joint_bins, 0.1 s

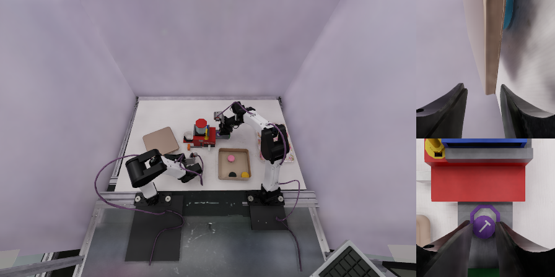R joints 19 117 90 -42 -44 -59, 390 -70 97, 3 74 -67, 100 -5 -2, 25. L joints -61 98 30 -23 -76 1, 225 243 68, 84 48 -25, -22 -11 -97, 40. Camera -164 14 945, 51 -1 -86, 0 -100 1

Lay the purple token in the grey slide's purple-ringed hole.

128 128 128 127 128 127 35 128 128 128 128 128 128 114
